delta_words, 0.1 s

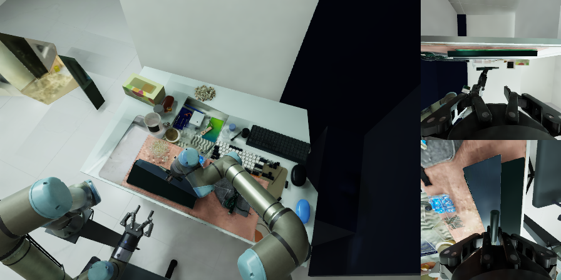R -185 1206 449, -35 93 12, -55 -10 -83, 20. L -288 1169 267, 37 0 93, -93 0 37, 60. Camera 1307, 0 88 47, 100 0 0

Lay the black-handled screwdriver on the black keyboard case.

R left 30 down 12 near 50 tipaway 1 ccw 10 tipleft 1 close 20 L right 0 close 1
